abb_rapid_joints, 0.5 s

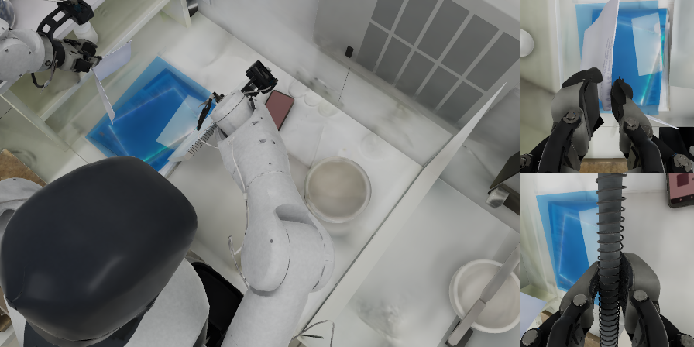R joints -133 101 135 -76 114 26 14, 476 159 216, 33 44 -83, -1 -88 -47, 15. L joints 68 75 -51 -126 -55 -22 -21, 341 438 333, 58 0 -81, 0 -100 0, 8. Camera 133 -208 1200, 25 20 -95, 62 -78 0
T_ROB_R: MoveAbsJ [-133.2,101.1,135.1,-76.4,114.3,26.4,13.8], vmax, fine, tool0;
T_ROB_R: g_MoveTo 15.3;
T_ROB_L: MoveAbsJ [67.9,75.2,-51.4,-126.0,-54.8,-21.7,-20.6], vmax, fine, tool0;
T_ROB_L: g_MoveTo 7.9;

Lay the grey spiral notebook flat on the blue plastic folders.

T_ROB_R: MoveAbsJ [-140.0,100.4,140.5,-78.1,115.3,20.1,3.7], vmax, fine, tool0;
T_ROB_R: g_MoveTo 0.0;
T_ROB_L: MoveAbsJ [65.4,76.6,-49.9,-127.0,-54.3,-23.1,-21.9], vmax, fine, tool0;
T_ROB_L: g_MoveTo 0.0;
